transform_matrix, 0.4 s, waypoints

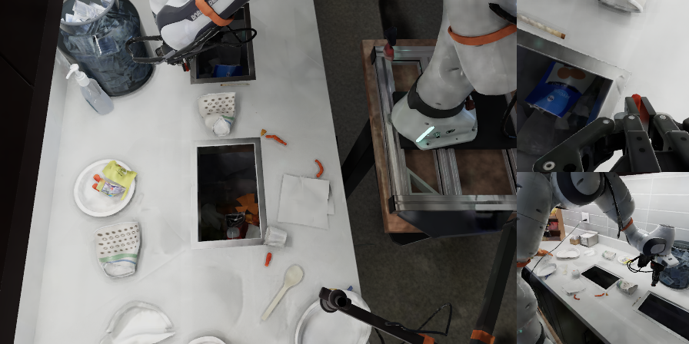R 627 -136 61, 2 1 -100, 90 43 3, 10. Camera 431 499 904, 0 -36 -93, -100 0 0
matrix: -0.432 0.902 0.021 0.627 0.902 0.431 0.015 -0.136 0.004 0.026 -1.000 0.061; gripper: 0.010

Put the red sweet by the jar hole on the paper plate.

matrix: -0.316 0.949 -0.013 0.487 0.937 0.314 0.156 -0.069 0.152 0.037 -0.988 0.092; gripper: 0.000
